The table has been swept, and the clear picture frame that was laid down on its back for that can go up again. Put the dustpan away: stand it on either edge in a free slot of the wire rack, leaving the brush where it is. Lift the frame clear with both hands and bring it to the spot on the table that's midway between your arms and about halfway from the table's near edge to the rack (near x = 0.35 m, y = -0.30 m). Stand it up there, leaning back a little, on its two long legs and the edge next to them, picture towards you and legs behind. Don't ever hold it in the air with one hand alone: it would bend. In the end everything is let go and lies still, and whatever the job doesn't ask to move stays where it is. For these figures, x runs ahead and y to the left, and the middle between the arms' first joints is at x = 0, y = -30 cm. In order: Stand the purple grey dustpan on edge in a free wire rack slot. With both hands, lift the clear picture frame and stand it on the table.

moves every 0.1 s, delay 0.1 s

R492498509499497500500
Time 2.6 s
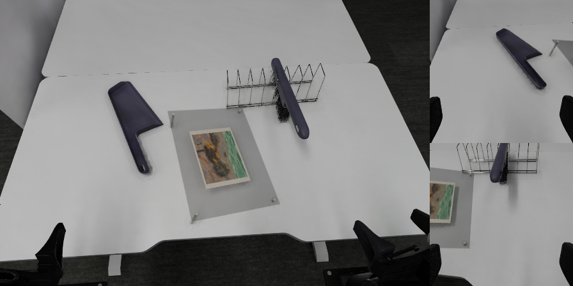C561 R571614276482552583598509516101 L424607272494544589600506503102

R484496517497494501500
R475496527497490502494
R470497532497489503494
R468499534497488504500
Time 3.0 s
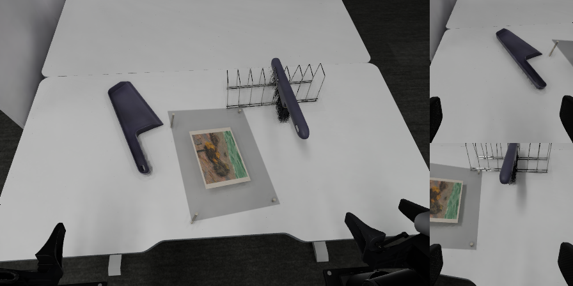C561 R567613279477555580597510521099 L424607272494544589600506503102

R476499525498491503500
R475501523499491504495
R471503525499490504495
R466505528498489505500
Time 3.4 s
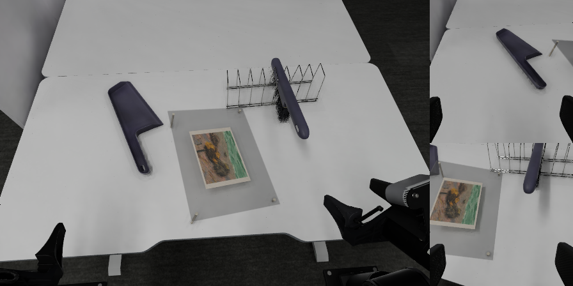C561 R557613289465558574593515533092 L424607272494544589600506503102

R474502522499492504500
R473503520500493505495
R469504521500493505495
R464506524500491505500
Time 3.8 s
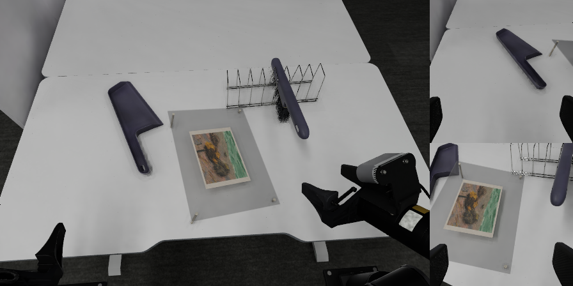C561 R549615295456558569589519541089 L424607272494544589600506503102

R474503519500494504500
R473502519501495503495
R468503520501495503495
R462502523502495504500
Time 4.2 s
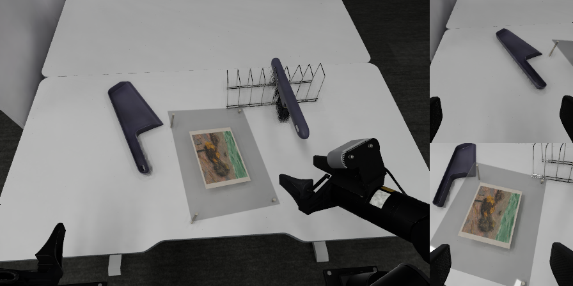C561 R537618301447557563584524549083 L424607272494544589600506503102

R472497519503497503500
R472495520504498503500
R468497521504498502500
R462497523505498502500
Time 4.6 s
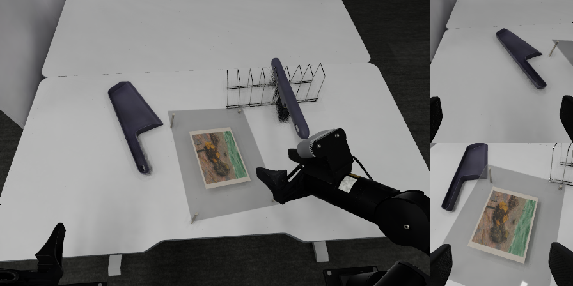C561 R527619306443556560581526553082 L424607272494544589600506503102

R471497519504499501500
R471498518504500501492
R467498519505500500492
R461499521505500500500
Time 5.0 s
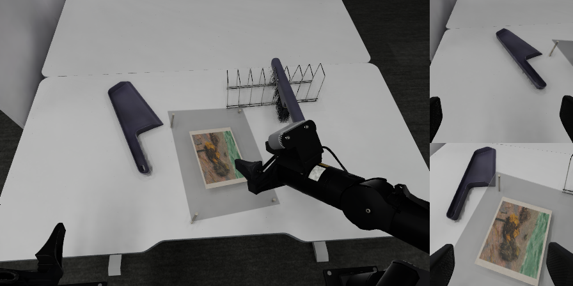C561 R518621311441555560580525555078 L424607272494544589600506503102

R471498517504500500500
R471499517505501500500
R467501517505501499500
R461502519506501499500
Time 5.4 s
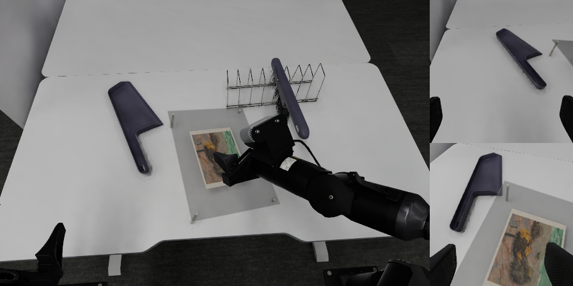C561 R507622315441553561579523557075 L424607272494544589600506503102

R471500515505502499500
R471502514505502499493
R467504514505502499493
R461506516505503499500
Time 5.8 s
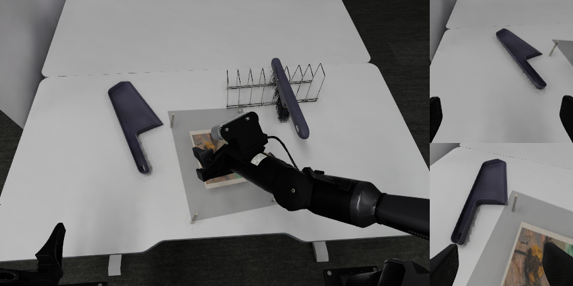C561 R495624320442551564580519557070 L424607272494544589600506503102

R471503512505502499500
R471505512505503499500
R468508512505503498500
R462510513506503498500
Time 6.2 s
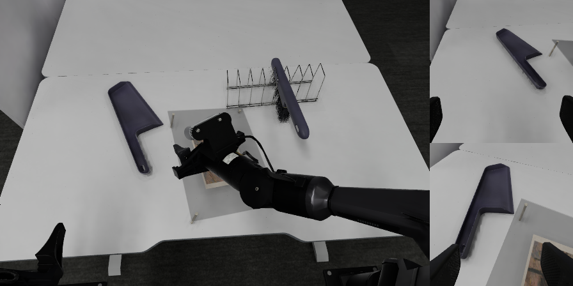C561 R484628323444549567581515556068 L424607272494544589600506503102

R472507509505503498500
R472509509505503499494
R469511509505504499494
R464515510505504498500
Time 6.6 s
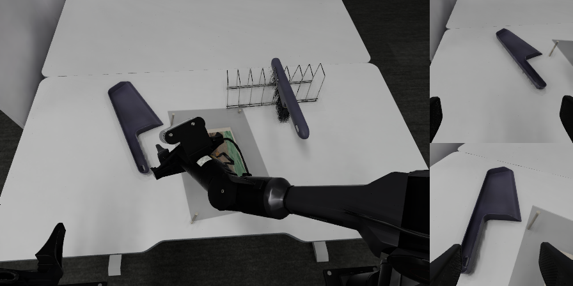C561 R474631325447548570583512555065 L424607272494544589600506503102

R474511507504503498500
R475513507504504498500
R472516508504505499500
R467520508504505498500
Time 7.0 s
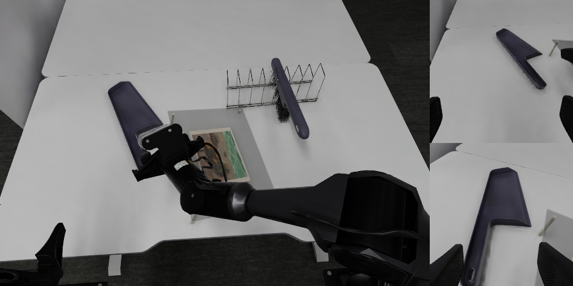C561 R463638327451546574585507552063 L424607272494544589600506503102

R476516505503504498500
R479517505503504498500
R479518506503504499500
R479518506503504499500
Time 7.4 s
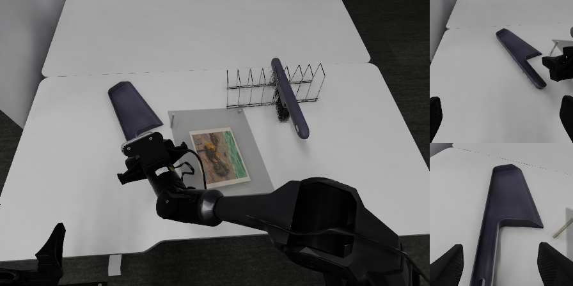C561 R454645329455545577587504549063 L424607272494544589600506503102

R482517504502504499500
R486513504502503499500
R490510504502503500500
R492507504502502500500
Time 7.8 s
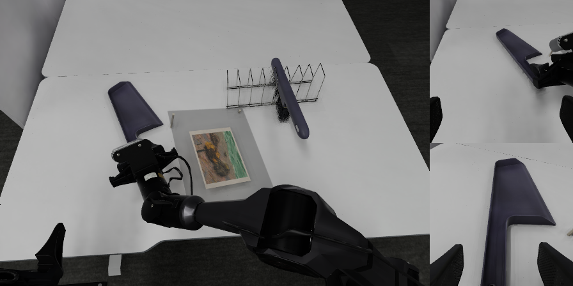C561 R449652329458545579589503546063 L424607272494544589600506503102

R494506503
R494505503
R494504503501502500500
R495504503
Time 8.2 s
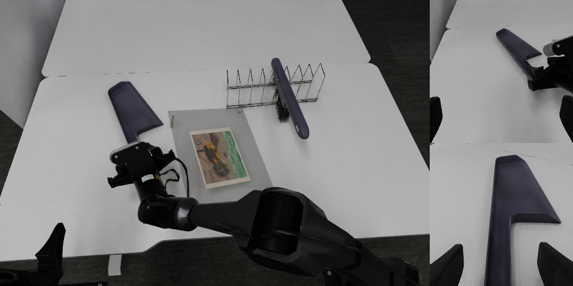C561 R447655330459544580589502545063 L424607272494544589600506503102

R495504502
R497503502
R498500501
R498498501
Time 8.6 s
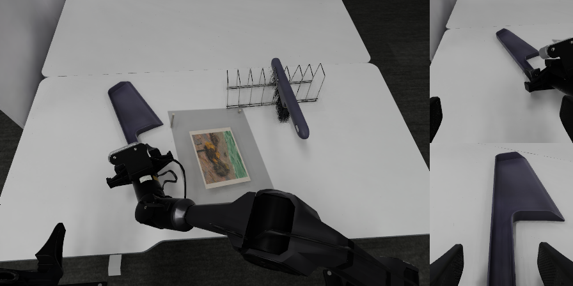C561 R446658331460545580590502544063 L424607272494544589600506503102

R498497501
R499497501
R499497500
R499497500
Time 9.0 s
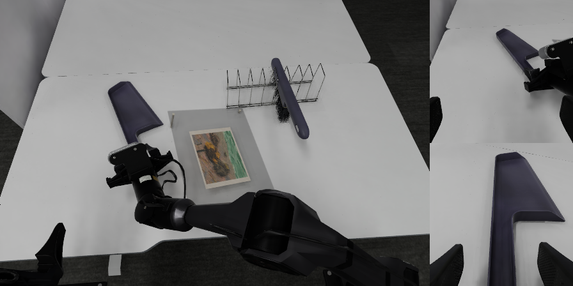C561 R445658331460544580590502544063 L424607272494544589600506503102

R499498500
hold
hold
hold
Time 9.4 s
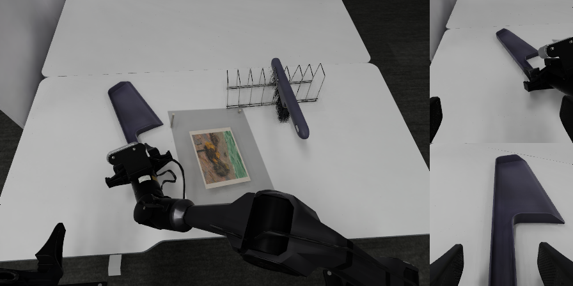C561 R445657331460544581590502543063 L424607272494544589600506503102

R498505505
R497511509500501500500
R495518514499502500500
R495522516498502500500
R496521518498502500500
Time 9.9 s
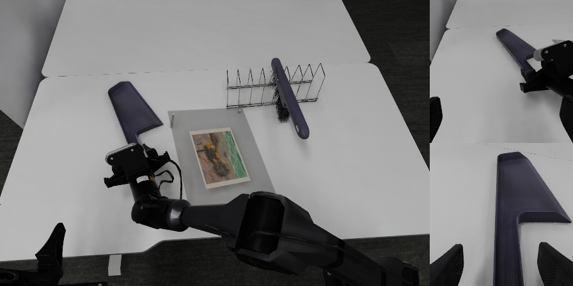C561 R443661333461543581590502543063 L424607272494544589600506503102

R498520513498501500490
R498517507498500500490
R499515504
R498512503
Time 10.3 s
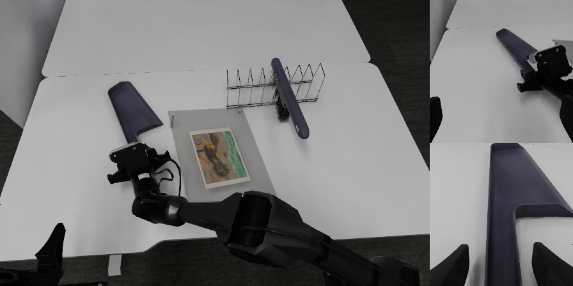C561 R443667337463544582591502541053 L424607272494544589600506503102

R498509502
R498508502
R499508502
R499508502
